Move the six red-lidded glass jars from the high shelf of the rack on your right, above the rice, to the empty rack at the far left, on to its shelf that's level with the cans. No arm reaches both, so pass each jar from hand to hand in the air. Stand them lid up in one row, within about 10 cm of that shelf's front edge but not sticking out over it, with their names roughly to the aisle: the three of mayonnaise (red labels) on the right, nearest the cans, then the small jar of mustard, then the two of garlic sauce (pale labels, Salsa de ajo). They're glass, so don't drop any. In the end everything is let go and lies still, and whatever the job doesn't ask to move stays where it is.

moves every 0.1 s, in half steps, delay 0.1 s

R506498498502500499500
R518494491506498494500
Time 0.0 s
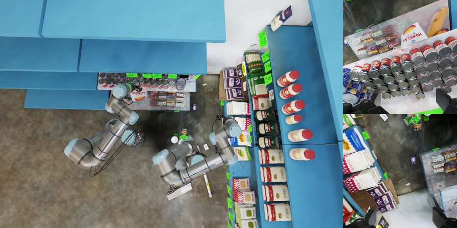C578 R613835312512589545405497532087 L442833373515587546406499534087

R540486481514498486500
R566478470523496475500
R591468457528496460500
R609460442532496446500
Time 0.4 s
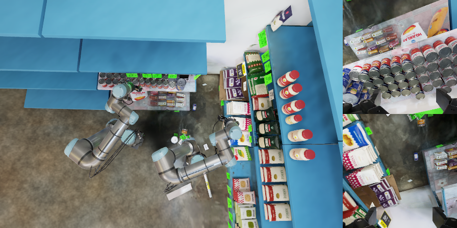C578 R617834310516586549405500531087 L442833373515587546406499534087

R623454429529496432500
R628448418523498422500
R627446410515500416500
R620448408506502415500
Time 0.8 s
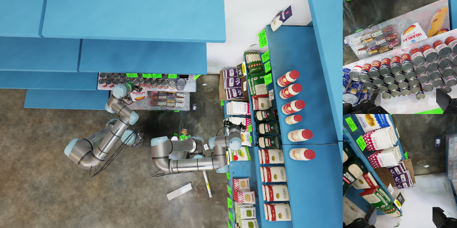C578 R631828302535572560407520531087 L442833373515587546406499534087

R606452411499504420500
R586460420494504430500
R563470439491504446500
R540480458494504464500
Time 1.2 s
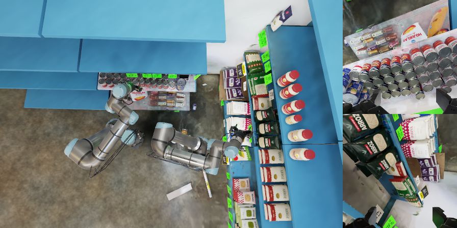C578 R646822291559554560420551532087 L442833373515587546406499534087

R523488475495502479500
R512494487498502488500
R506498494
hold
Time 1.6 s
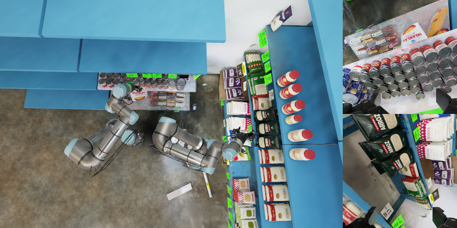C578 R648821288564550558426559532087 L442833373515587546406499534087

hold
hold
hold
hold
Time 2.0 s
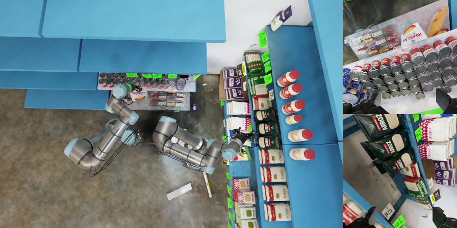C578 R649821287565549558426559532087 L442833373515587546406499534087

hold
R502498499497498499500
R513490493495496493500
R531480485488494483500
R552466473481490471500
R571452460470488458500
R589440447462484446500
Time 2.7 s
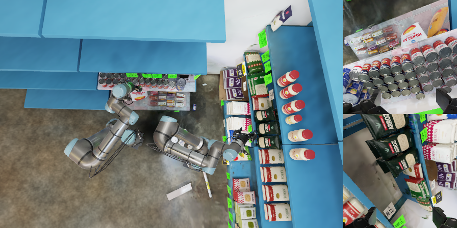C578 R652819286567547558429565528087 L442833373515587546406499534087

R602430436451482435500
R613424424442480425500
R620420413433480418500
R623418403422480413500
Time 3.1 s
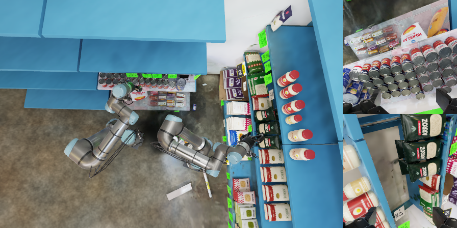C578 R664811279574540555448585509087 L442833373515587546406499534087

R620420396414480407500
R616424391407482406500
R608430387403484405500
R600438386397486407500
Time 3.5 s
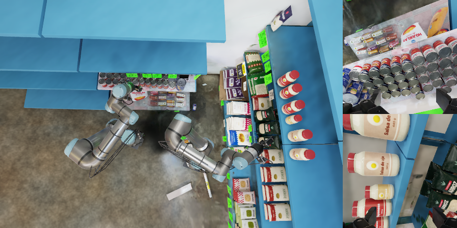C578 R678802267582527550483595475087 L442833373515587546406499534087

R589448388396488410500
R577458390393490413500
R566470394395494419500
R556480400397496424500
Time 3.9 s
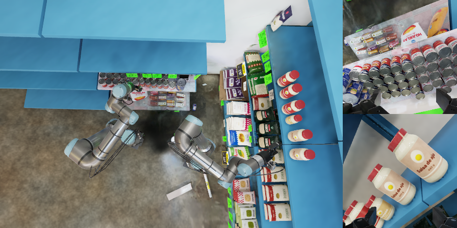C578 R690794252588513545523570433087 L442833373515587546406499534087

R546490407403498430500
R536496417410498437500
R530502428419500444500
R523506439430500453500
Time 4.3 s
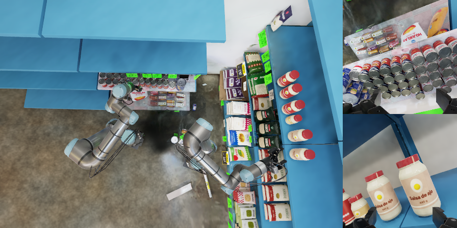C578 R695793242591506542538535414087 L442833373515587546406499534087

R517508452442500463500
R511506464459502474500
R507504478473500484500
R505502485484500491500
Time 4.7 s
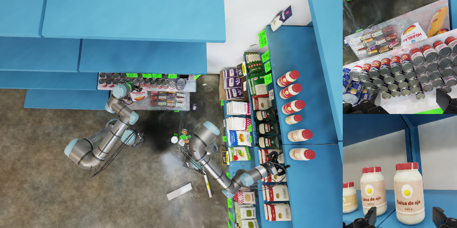C578 R697794236591501541541505409087 L442833373515587546406499534087

R504500492492500494500
R502498495
hold
hold
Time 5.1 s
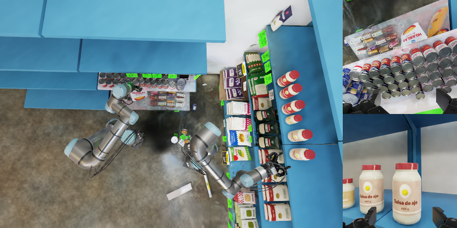C578 R698794235591500541541500409087 L442833373515587546406499534087

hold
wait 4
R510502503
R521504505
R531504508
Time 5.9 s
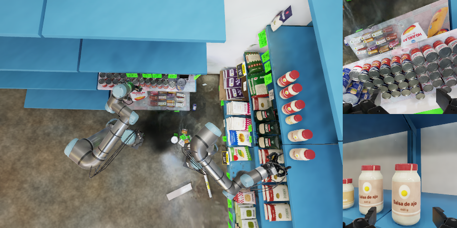C578 R698794235591500541541499409087 L442833373515587546406499534087

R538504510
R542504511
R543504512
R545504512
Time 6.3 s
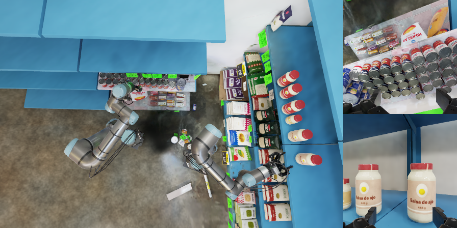C578 R702795236591500541541499409087 L442833373515587546406499534087

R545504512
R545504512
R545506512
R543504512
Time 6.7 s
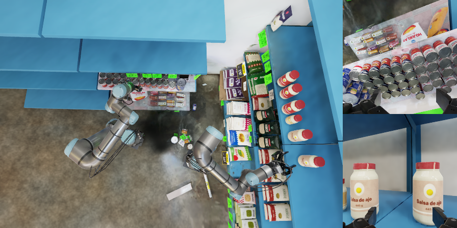C578 R708795237591500541541500409087 L442833373515587546406499534087

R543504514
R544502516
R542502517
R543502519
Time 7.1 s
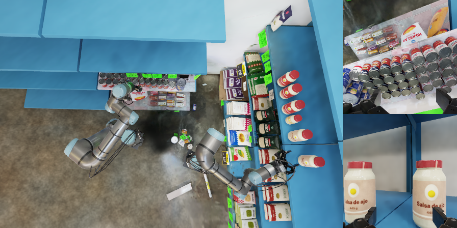C578 R713795238591500541541500409087 L442833373515587546406499534087

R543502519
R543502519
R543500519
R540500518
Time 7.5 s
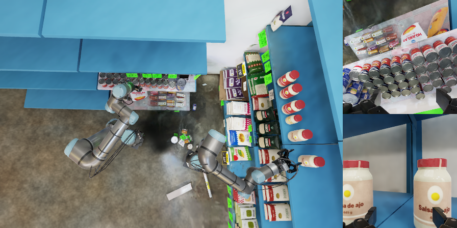C578 R718796241591500541541500409087 L442833373515587546406499534087

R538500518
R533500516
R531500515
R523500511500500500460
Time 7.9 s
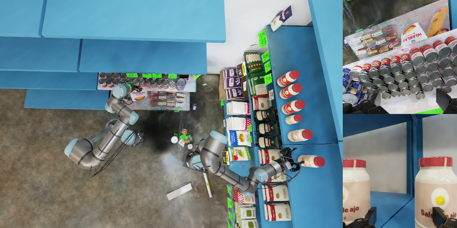C578 R723795243591500541541500409087 L442833373515587546406499534087

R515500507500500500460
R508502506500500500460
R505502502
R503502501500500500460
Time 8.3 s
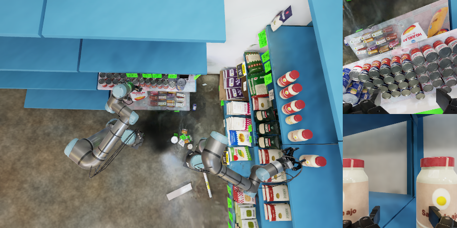C578 R725795244591500541541500409070 L442833373515587546406499534087

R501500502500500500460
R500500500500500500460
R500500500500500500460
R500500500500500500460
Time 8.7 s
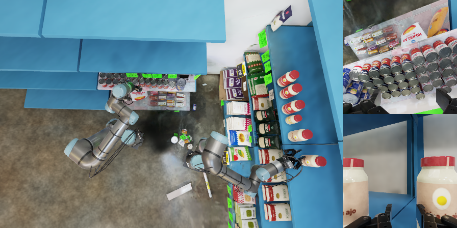C578 R725796244591500541541500409035 L442833373515587546406499534087

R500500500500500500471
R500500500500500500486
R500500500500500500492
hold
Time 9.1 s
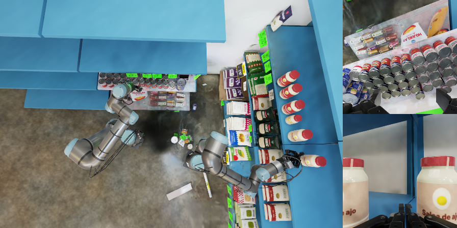C578 R725796244591500541541500409001 L442833373515587546406499534087

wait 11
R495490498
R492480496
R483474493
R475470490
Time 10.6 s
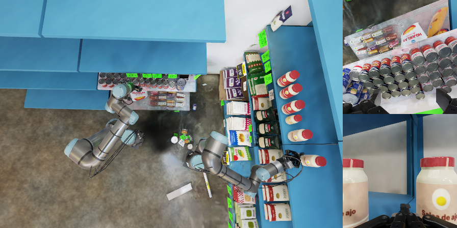C578 R725795243591500541541500409000 L442833373515587546406499534087

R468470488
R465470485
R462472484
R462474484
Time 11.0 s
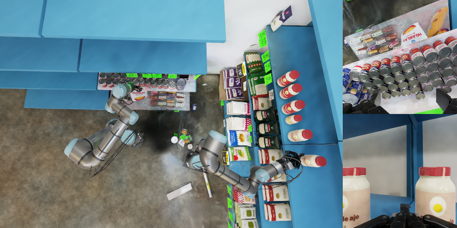C578 R721791242591500541541499409000 L442833373515587546406499534087

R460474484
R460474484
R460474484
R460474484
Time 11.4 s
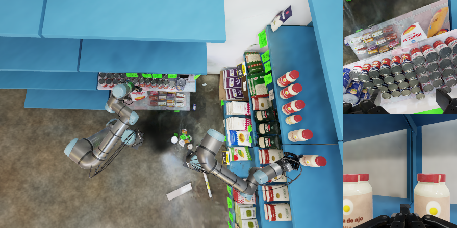C578 R717788240591500541541499409000 L442833373515587546406499534087

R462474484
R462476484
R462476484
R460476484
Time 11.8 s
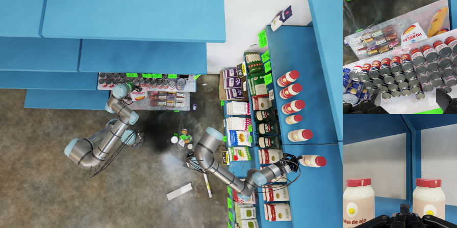C578 R713784238591500541541499409000 L442833373515587546406499534087

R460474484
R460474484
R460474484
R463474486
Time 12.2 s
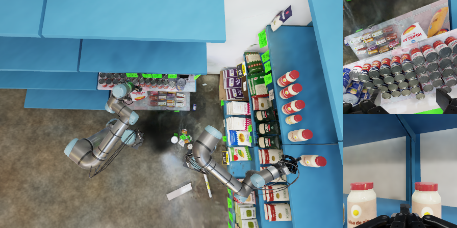C578 R708781236591500541541499409000 L442833373515587546406499534087

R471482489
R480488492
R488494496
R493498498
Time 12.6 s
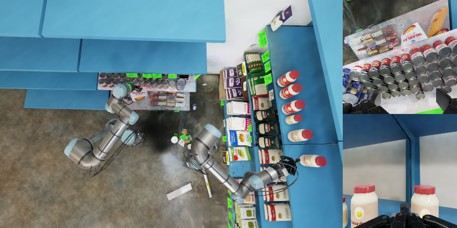C578 R705779234591500541541499409000 L442833373515587546406499534087

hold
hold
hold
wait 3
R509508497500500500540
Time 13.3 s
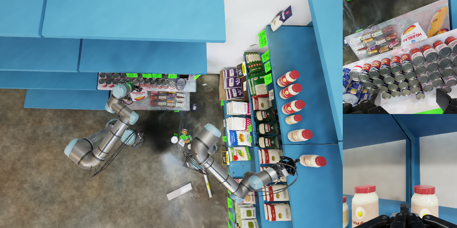C578 R704779234591500541541500409000 L442833373515587546406499534087

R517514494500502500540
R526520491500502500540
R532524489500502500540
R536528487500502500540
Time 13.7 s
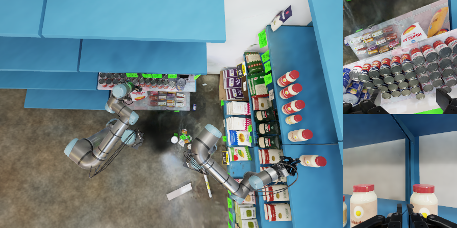C578 R705780234591500541541500409018 L442833373515587546406499534087

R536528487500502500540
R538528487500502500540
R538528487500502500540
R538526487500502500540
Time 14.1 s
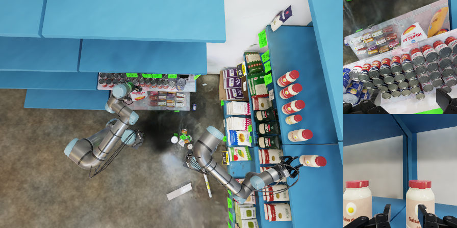C578 R709783232592500540540500408053 L442833373515587546406499534087

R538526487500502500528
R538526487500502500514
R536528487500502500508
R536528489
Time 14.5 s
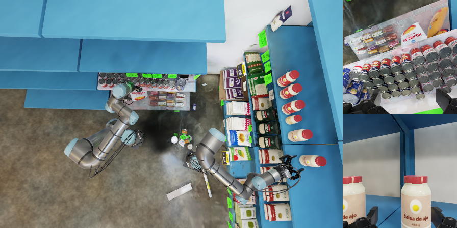C578 R714787231592500539539500408085 L442833373515587546406499534087

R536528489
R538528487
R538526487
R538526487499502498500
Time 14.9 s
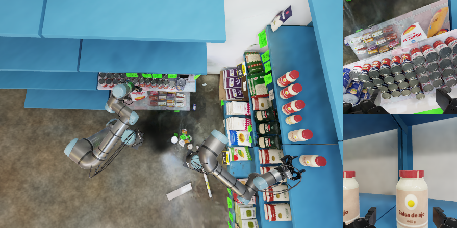C578 R718790229592500539539500408087 L442833373515587546406499534087

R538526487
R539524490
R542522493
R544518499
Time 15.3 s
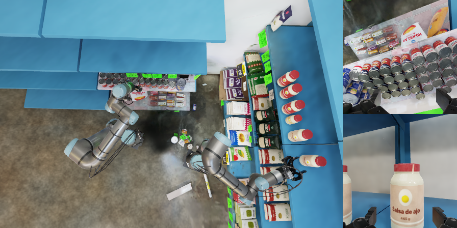C578 R722794228592500539539500408087 L442833373515587546406499534087

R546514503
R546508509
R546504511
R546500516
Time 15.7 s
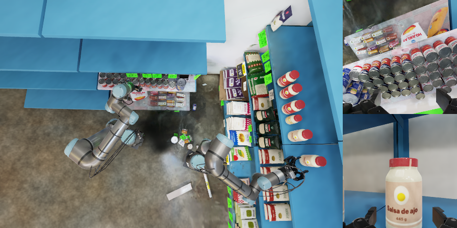C578 R727796228592500538538500408087 L442833373515587546406499534087

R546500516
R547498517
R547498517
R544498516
